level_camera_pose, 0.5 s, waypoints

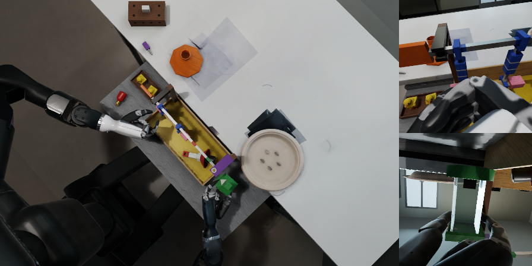R 86 1044 -74, 65 17 74, -76 10 64, 40, tips -14 80 179, -17 138 189, -23 87 125, -40 84 125, -57 84 116. L -149 1008 154, 69 46 56, 59 9 -80, 30, tips 21 95 170, 22 150 175, 26 104 118, 46 107 114, 62 108 107. Camera 1102, 0 100 10, 100 0 0
R521761231565517574424510564040t500500500i500500500m500500500r500500500l500500500 L463752288569546556559509420030t500500500i500500500m500500500r500500500l500500500

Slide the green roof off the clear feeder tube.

R508755232558519580418509557000 L471743272538588527567494426036
